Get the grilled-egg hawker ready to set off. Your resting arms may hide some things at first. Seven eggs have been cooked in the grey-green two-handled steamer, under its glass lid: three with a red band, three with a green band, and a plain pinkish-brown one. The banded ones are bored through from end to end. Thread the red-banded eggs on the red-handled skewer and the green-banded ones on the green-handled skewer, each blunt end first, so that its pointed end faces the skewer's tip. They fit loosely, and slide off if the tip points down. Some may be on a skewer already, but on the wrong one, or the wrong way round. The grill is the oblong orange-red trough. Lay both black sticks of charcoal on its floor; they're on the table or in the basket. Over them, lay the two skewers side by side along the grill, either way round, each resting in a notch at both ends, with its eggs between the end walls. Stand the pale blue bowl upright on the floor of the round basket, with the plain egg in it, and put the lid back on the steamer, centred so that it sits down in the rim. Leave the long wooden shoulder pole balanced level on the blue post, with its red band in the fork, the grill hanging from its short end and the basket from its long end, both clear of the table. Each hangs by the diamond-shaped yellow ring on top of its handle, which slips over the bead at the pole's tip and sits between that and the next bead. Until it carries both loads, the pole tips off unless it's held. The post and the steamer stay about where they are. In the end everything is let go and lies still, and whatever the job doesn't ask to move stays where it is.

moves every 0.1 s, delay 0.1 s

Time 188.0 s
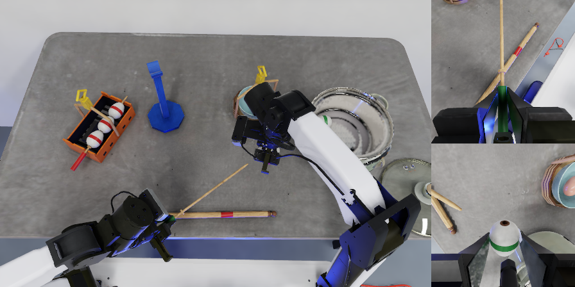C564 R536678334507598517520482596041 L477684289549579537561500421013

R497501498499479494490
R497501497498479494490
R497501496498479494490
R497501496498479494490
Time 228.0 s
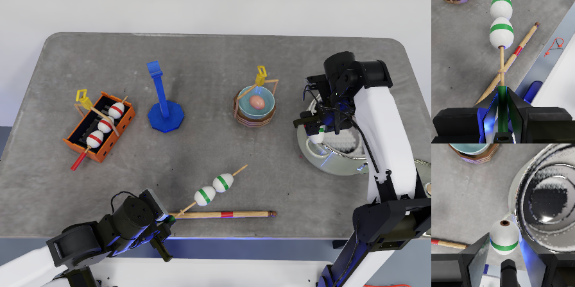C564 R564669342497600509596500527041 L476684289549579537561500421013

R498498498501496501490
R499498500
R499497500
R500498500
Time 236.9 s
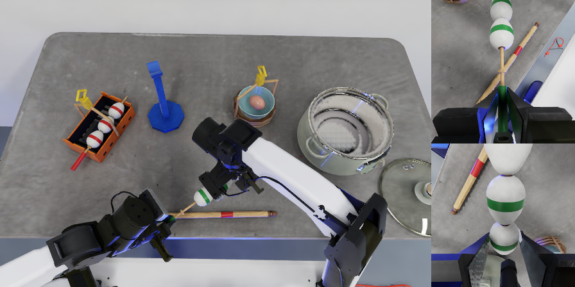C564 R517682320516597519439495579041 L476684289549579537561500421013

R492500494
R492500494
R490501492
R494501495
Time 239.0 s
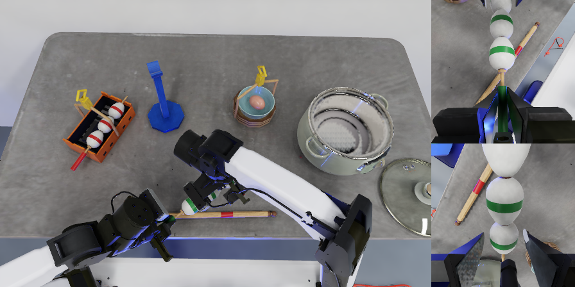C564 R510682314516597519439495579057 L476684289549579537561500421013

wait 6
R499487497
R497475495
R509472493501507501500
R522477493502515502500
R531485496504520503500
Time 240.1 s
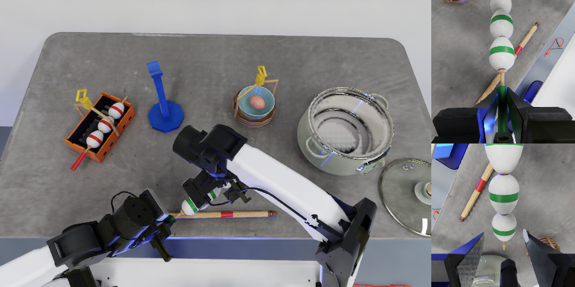C564 R513673313516597519446492584057 L476684289549579537561500421013

R533493498504521503500
R533497500505521503500
R532497502506521504500
R532496502506521505500 L487501503500498500490
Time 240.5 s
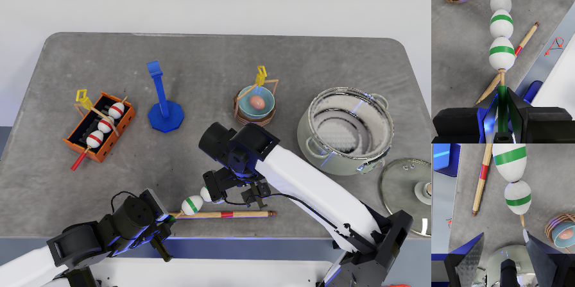C564 R524672312517597519467487594057 L476684289549579537561500421013

R532497502506521504500 L475501505500496500490
R528497502505518504500 L466503507500495501490
R523498502504516503500 L464504506500496501490
R521498502504515503500 L463504505500497501490
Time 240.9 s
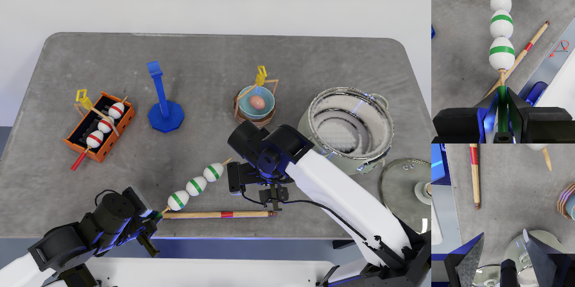C564 R536671312517597520492481598057 L466684292547578541566500425013

R521498502504514503500 L464504504500497501490
R521498501505514503500 L465504503499497500490
R521498501505513502500 L466504502499498500490
R513498502503509501500 L481502500
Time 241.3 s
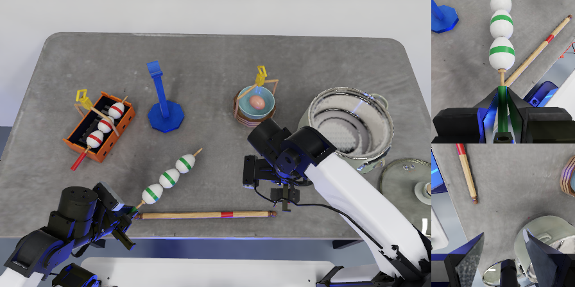C564 R545671312517596520510478597057 L451686295542579545573500432013

R513498502503509502500 L482502499500501499490
R518499501504511502500 L475501502500499497490
R522499501504513503500 L468502503499498498490
R513499502503509502500 L484501500500502498490
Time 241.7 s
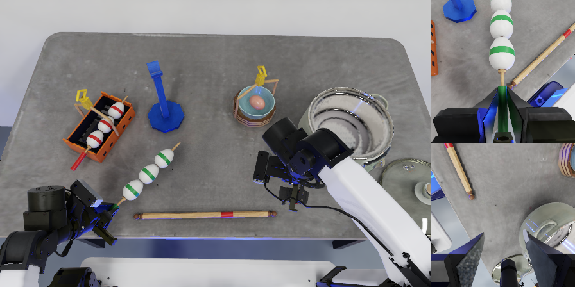C564 R551671312518596521524475594057 L439687297538579548578501438013

R513499502503509502500 L486500500501502497490
R517499502504511503500 L479500502500500496490
R521499501504514503500 L471501504500498496490
R512499501503509502500 L487500501501501496490
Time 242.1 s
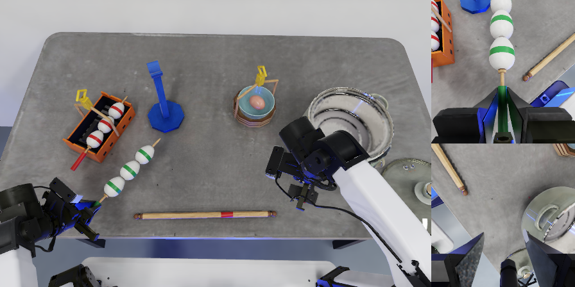C564 R559671312519596521539473588057 L425688298534580549582501442013

R512500501503509502500 L488498502502501495490
R516500502504511503500 L480498504502499494490
R519499502504512503500 L475500505502497495490
R512499502503508502500 L487499503502499495490
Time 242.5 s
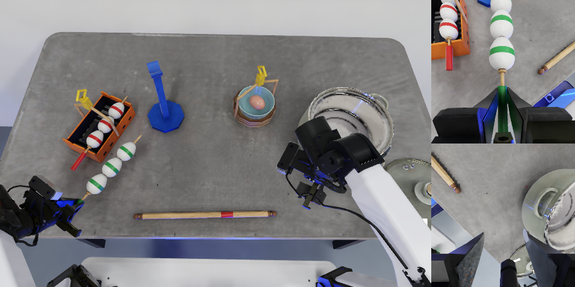C564 R564672312519596521549472583057 L416689299532580550584501445013

R510500501503507501500 L492497504503500495490
R510500501503507502500 L492497505503499494490
R510499502503507502500 L492497505502499494490
R507499502503506501500 L495497504502499494490
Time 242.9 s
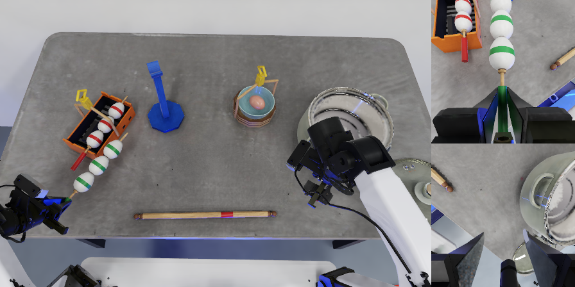C564 R569672312519596521558472576057 L407689301530580551585501448013

R506499502503504501500 L498497503503499494490
R505499501502504501500 L501497503503500494490
R504498502502503501500 L502497504503500494490
R504499501502503501500 L502497504502500494490
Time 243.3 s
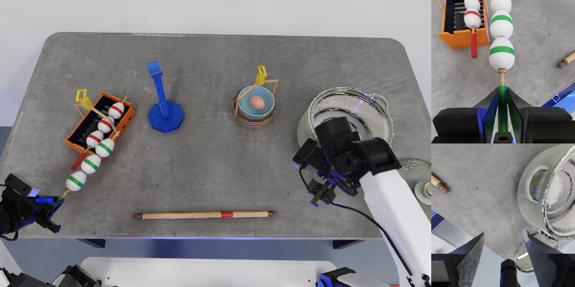C564 R571673312519596521562471573057 L404689301529580552586501449013

R505499501502503500500 L502497503502499494490
R504499502502503500500 L502497503502499494490
R503498502502502500500 L505497502502500494490
R502498502 L507497502503500494490
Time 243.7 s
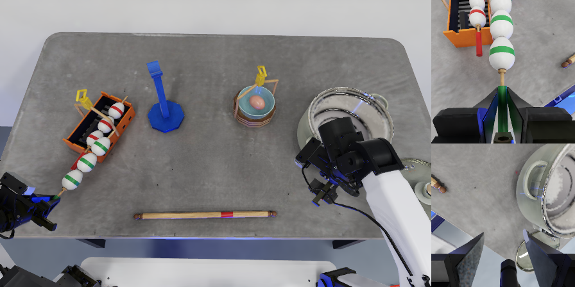C564 R572673312519596521564471571057 L401690302529580552587501450013

R501498501 L509496501503500494490
R500498501 L509496501502501494490
R500498501 L510496502502501494490
R500498502 L510497501502500494490
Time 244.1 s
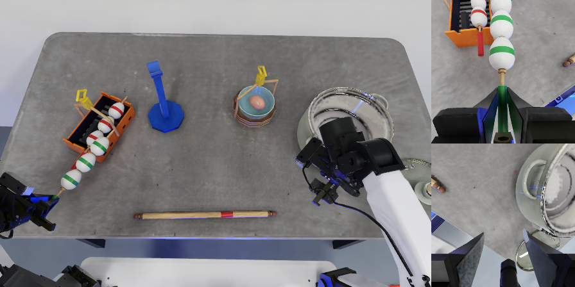C564 R573673312519596521564471571057 L401689302528580553587502450013

R500499502 L510497501502500494490
R500498501 L509497501502500494490
R500498501 L509497501502500494490
R500498501 L509497502502500494490
R500498501 L509497502502500494490
R500498501 L509497501502500493490
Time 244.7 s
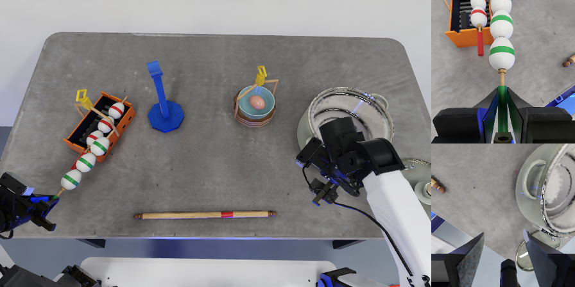C564 R573673312519596521564471571057 L401689302528580553587502450013

R500498501 L510497501502500493490
R509500501502506501500 L496498504502498493490
R517501501503511502500 L481498507502496493490
R522502501503513503500 L472499509503494494490
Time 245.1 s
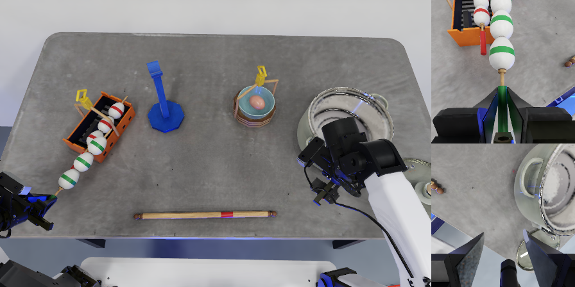C564 R576673312520595522570470565057 L396690303528580553588501453013

R512501501503508502500 L486498506503497495490
R516502501503510503500 L492498514503498495490
R525503501504516504500 L491499522502497494490
R532504501505519504500 L500499530502496495490
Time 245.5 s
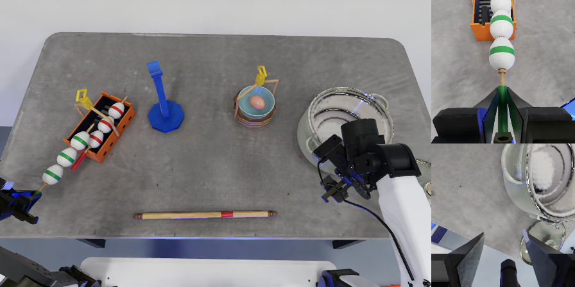C564 R582673312520595522578471555057 L388690306525580555590502456013

R531504502505519504500 L514499533501497495490
R531504502505519504500 L521499533499499495490
R531505502505520504500 L520500532499498495490
R532505502505520505500 L519501532499498496490
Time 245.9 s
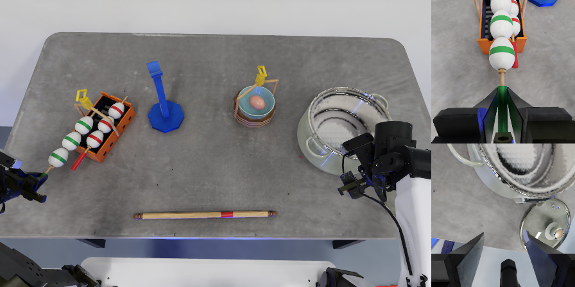C564 R597675312522595522592473527057 L391690320524580555590503457013

R532505502505520505500 L519501533499498496490
R531506502505519504500 L519501534499498496490
R532506502506519504500 L519502534499498496490
R532506502506520504500 L513505530499499496490
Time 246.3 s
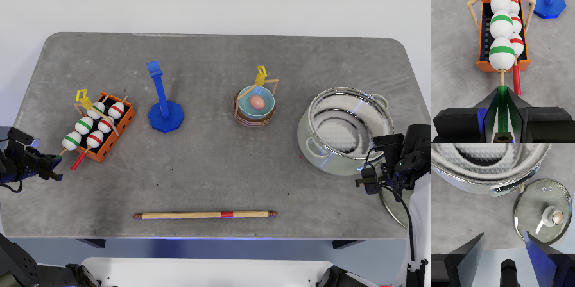C564 R610678312522595521597477500057 L397691333523581554591502458012

R532507503505520504500 L507508525499499496490
R532507503505520504500 L499511516499499497490
R533506503506520504500 L496512510
R534506503506520503500 L498508504
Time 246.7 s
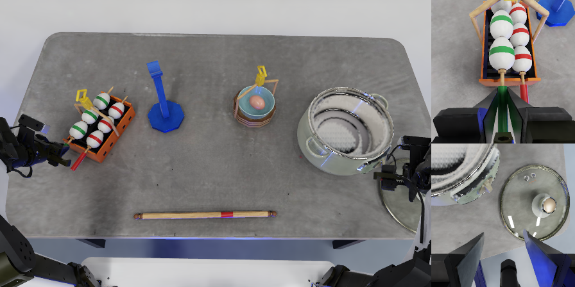C564 R622681312522595520595483473057 L396694341523581554591501459013

R534507503506520503500 L501503501
R534507503506520503500 L503501500
R534507503506520503500 L504501500500501497490
R534508502506520503500 L504502499499501497490
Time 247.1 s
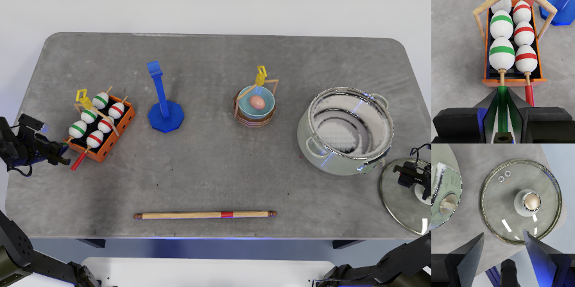C564 R633684312523595520587489451057 L395695341523581554591502459013

R532508502505520503500 L504502499499501497490
R521504502504513502500 L505502498499501497490
R518504503503510502500 L505502498499501497490
R518505503503510502500 L505502498499500497490
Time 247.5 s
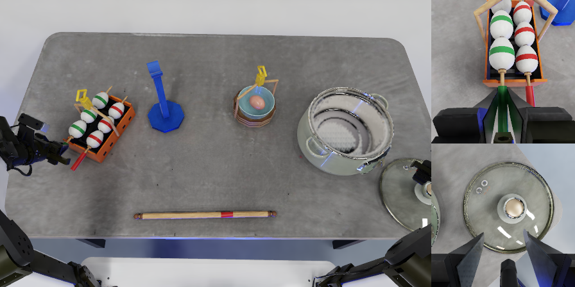C564 R644687313524595520574496433057 L395695342523581554591502459013

R518507501503510502500 L505502498499500497490
R515505501503508501500 L504502498499500497490
R511503502502505500500 L504501499500501497490
R507504503501503500500 L504501499500501497490
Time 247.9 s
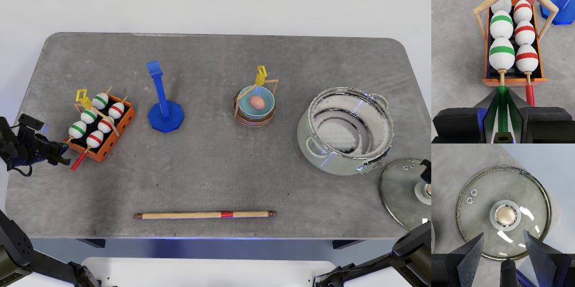C564 R649690313523595519567499425057 L395695341522581554591502459013

R506505502 L505501499500501497490
R506506502 L505501499500501497490
R506507502501501499500 L505501499500501497490
R505508502 L504500499500501497490
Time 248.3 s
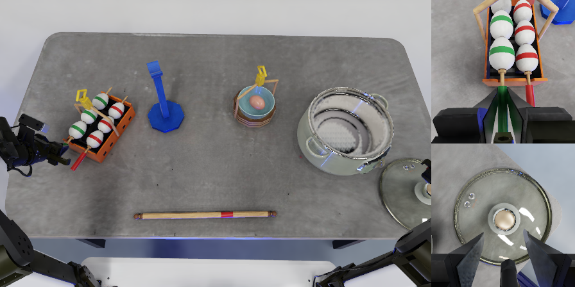C564 R650692314524595520565499424057 L395695341522581554591502459013

R504507501500501500500 L504500499500501497490
R503504501 L505500499500501496490
R502502500 L505501499500501496490
R502501500 L506501499500501496490
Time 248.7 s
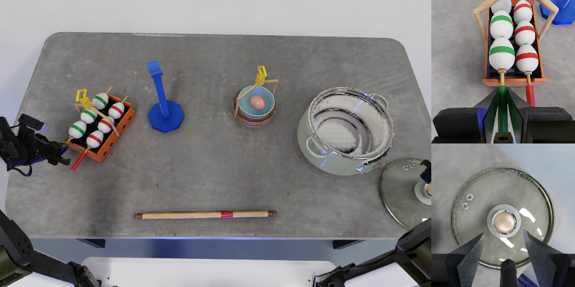C564 R651694314523595519565500424057 L395695341522581554591502459013

R502501500 L506501499500501496490
R502500500 L506501499500501496490
R502500500 L506501499500501496490
R502501500 L506500499500501496490
R502501500 L505500499500501497490
R502501500 L503501499
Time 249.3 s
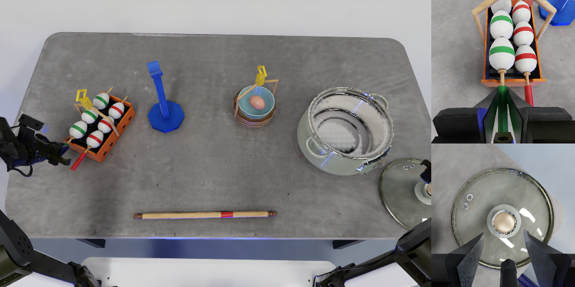C564 R651694314524595520565500424057 L396695341524581554591501459013

R502501500 L503501499
R502501500 L503500499
L502500500
L502500500
L503501499
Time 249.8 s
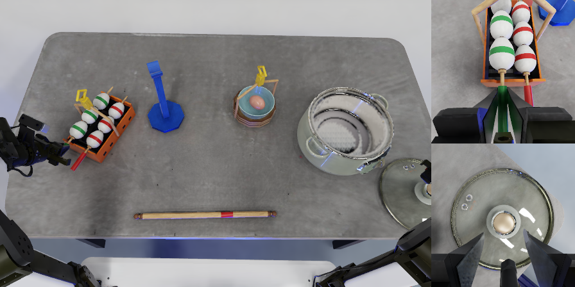C564 R651694314524595519564500423057 L396695341524581554591501459013

L503501499
L503500499
L502500500
L502500500
L502500500
L503500500
L503500500
R502508502500501500515 L498504501
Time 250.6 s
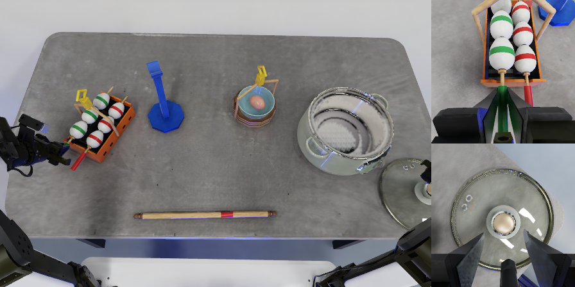C564 R651694314524595520564500423057 L396695341524581554591500459013

R505516504500500500515 L493509503
R505520504500500500508 L494511503
R503518504 L498508502
R503514503 L500505502
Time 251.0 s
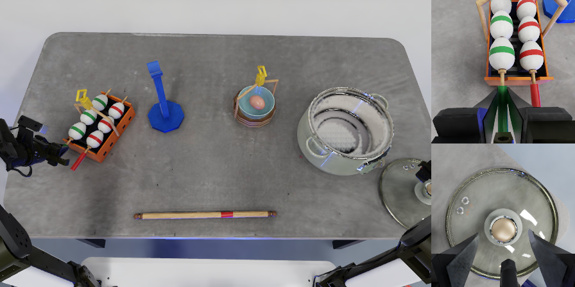C564 R653700315524595520564500423071 L394698342524581554591499459013

R502512503 L501506501
R501510502 L501507500
R501509502 L501506500
R500507502 L501505501
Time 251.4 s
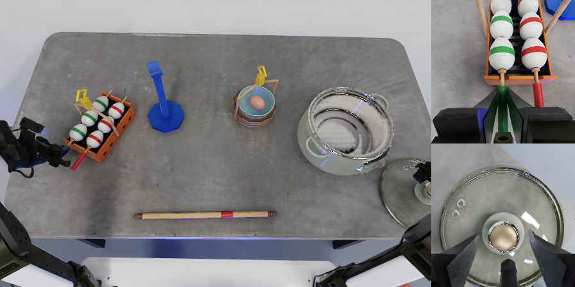C564 R655704316524595520564500423071 L394701342525581554591499459013

R499505501 L501506501
R498503500 L501507500
R498502500 L501506500
R498502500 L500504500
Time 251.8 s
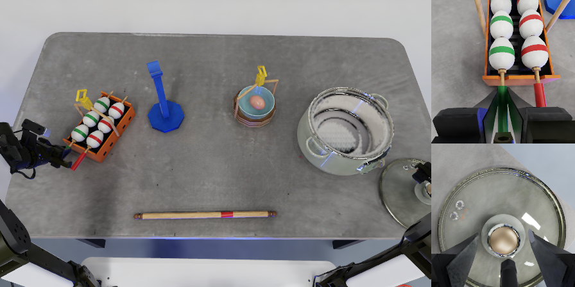C564 R655704317524595520564500423071 L394702342525580554591499458013

R498502500 L499504499
L499504499
L499504499
L499504499
L499504498
L499504498
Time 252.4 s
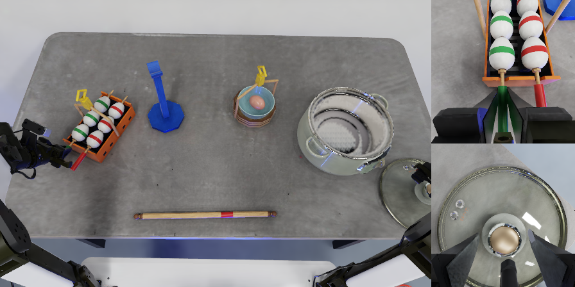C564 R654705317524595520564500423071 L394702343526579555591499458013

L499504498
L499504498
L499504498
L499504498
L499504498
L499504498
R500500500500500500460 L499503498498499501516
R500500500500500500460 L499502498498499501516
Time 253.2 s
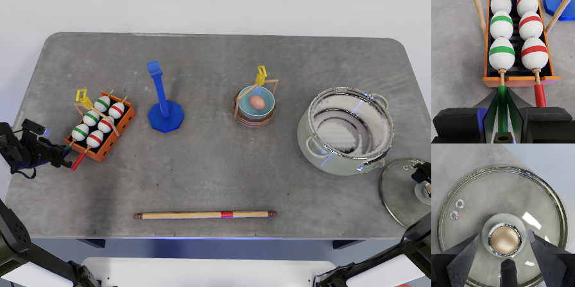C564 R654705317524595520564500423064 L394702343526579555591499458014

R500500500500500500460 L500503498498499500512
R500500500500500500460 L501499499
R500500500500500500460 L501498499
R500500500500500500460 L501497499
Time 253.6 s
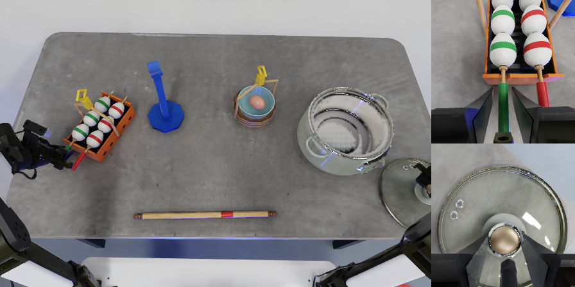C564 R654705317524595520564500423044 L393704343525581554591500459027

L501498499
R500489500 L500487496
R500478500 L499477494
R499465501 L501462494501500499500
R501455505502499498490 L504453494502501498500
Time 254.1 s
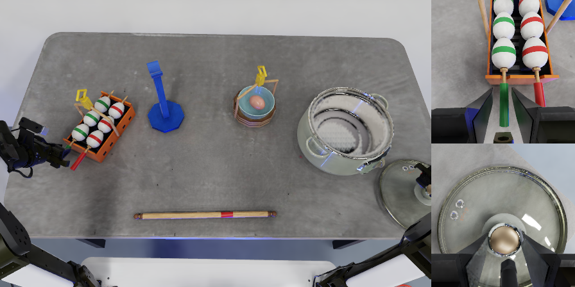C564 R653701315520596517564500423044 L392696342524581554591500460027

R500444508503498496490 L514452505506501496500
R497440509503497497490 L523456514509501493500
R493438508502497498490 L529458522510501492500
R492438508502497498490 L529457525511500492500
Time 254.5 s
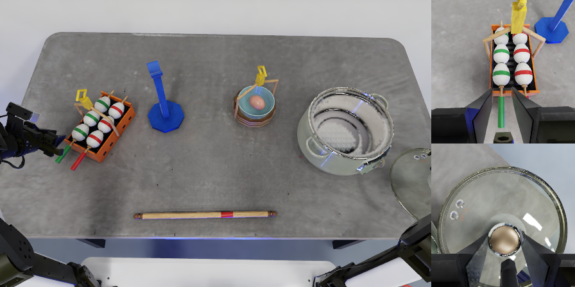C564 R652682318522596519566500424044 L398680347527574562591501459027

R490445508501496498490 L525464523511500493500
R490454508501496499490 L521472520509500494500
R490462507501496499490 L517478518507500495500
R483473512501493499490 L513487514505500497500
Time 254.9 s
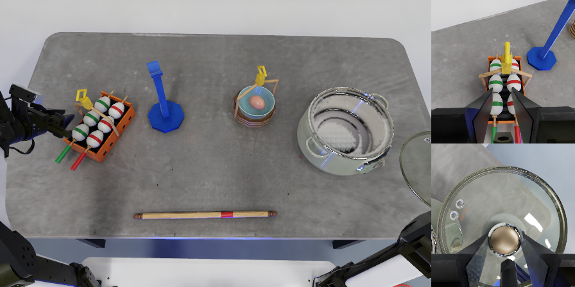C564 R648665321521596520569500427044 L406669356531564570591501459027

R475481519502491498490 L509497511502500498500
R473486522502490499490 L506502509
R473487523503490498490 L503500505
R474489523503490497490 L501497501
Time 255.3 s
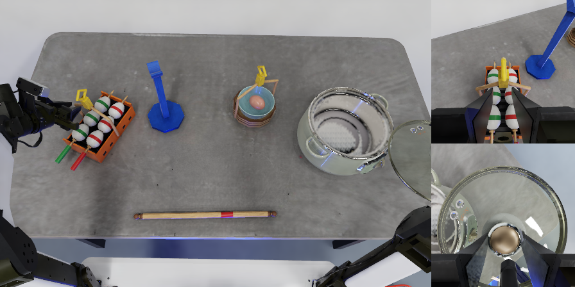C564 R637662328517596521577500437044 L408670359533563571591500458027

R473491524503490498490 L500496499
R473491523503490498490 L500497499
R473490524504490498490 L501497499
R474491524504490498490 L500497499
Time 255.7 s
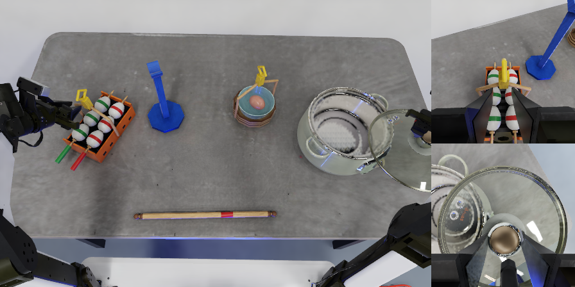C564 R627662335515596523585500447044 L408670360533563571591500458027

R474491524504490498490 L500497499
R473491525503490498490 L500497499
R473492525503491498490 L501497499
R473492524504491498490 L501498499
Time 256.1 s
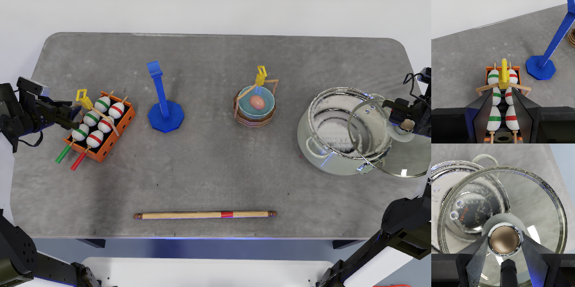C564 R615661344511596525591500459044 L408670360532563571591500458027

R473492524504490499490 L500498499
R475491523504491499490
R485491515503494499490 L500498499
R488492512503495499490
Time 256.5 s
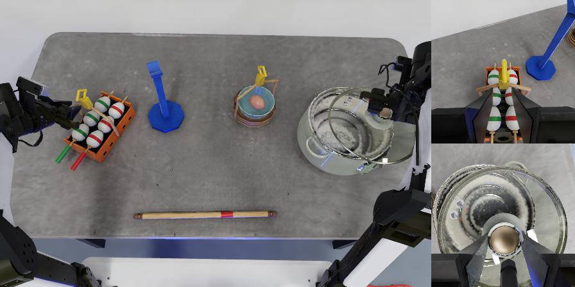C564 R605662352508596527596500471044 L408670360532562571591500459027

R488492513503495498490
R487493514504495498490
R487493513504495499490
R491492511504496500490
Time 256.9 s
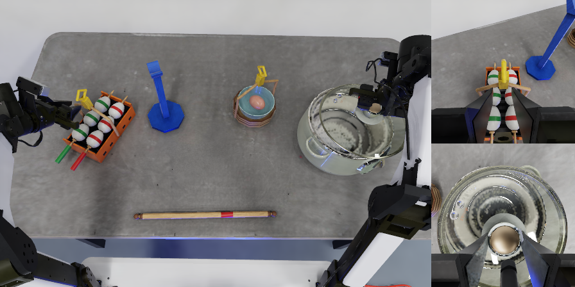C564 R599662356507596526597499477044 L408669359532563571591500459027

R495492509504498499490
R497494505504498499490
R499497504504499499490
R500498505504499499490
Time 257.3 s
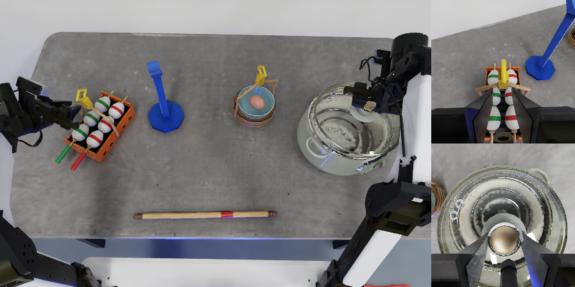C564 R597664357506596526598500478044 L408669359532563571591500459027

R499496506505499499490
R499495506505499499490
R500492506505499499490
R501490505505499499490
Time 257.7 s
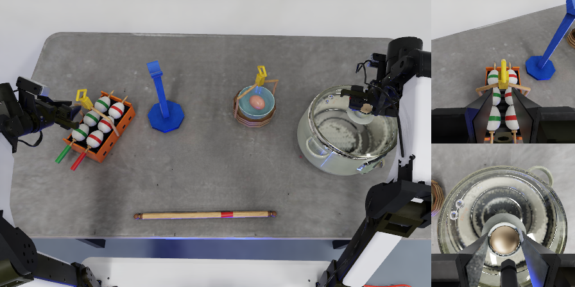C564 R597666358506596526598500479044 L408669359532563571591500459027

R501490504505499499490
R501490504505499499490
R501489504505500499490
R501489504505500499490
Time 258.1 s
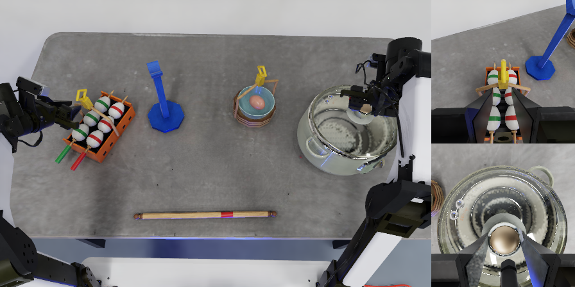C564 R597666358506596526598500479044 L409669359533562571591500458027

R501489504505500499490
R501489504504499499490
R501489504504499499490
R501490504504500499490
R501492504504500499490
